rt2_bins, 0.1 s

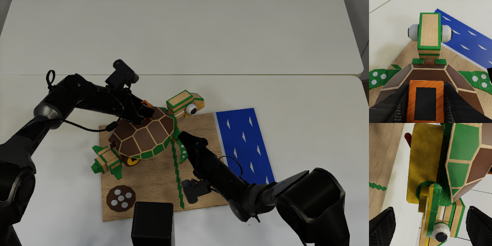R 357 -5 139, 75 64 -18, 5 23 97, 65. L 413 100 210, 37 -62 -69, -75 -64 18, 28. Camera -239 -34 1082, 58 3 -82, 6 -100 0

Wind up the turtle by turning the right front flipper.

0 127 129 129 129 129 129 0 128 128 128 128 128 128 255
